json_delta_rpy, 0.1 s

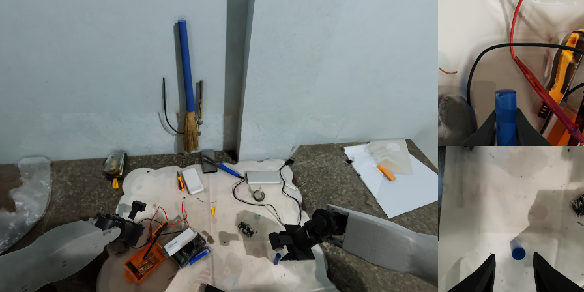R 390 -144 113, -7 42 -91, 99 16 0, 37. L 483 360 32, 31 -13 -94, -35 -94 2, 17. Base. Camera 159 60 850, 69 0 -72, 0 -100 0

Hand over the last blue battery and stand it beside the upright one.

{"right": {"position": {"x": -0.1, "y": 0.1, "z": 0.8}, "grip": 0.42}, "left": {"position": {"x": 2.6, "y": -3.6, "z": 17.1}, "rotation": {"roll": -0.9, "pitch": -1.6, "yaw": -1.7}, "grip": 0.04}}
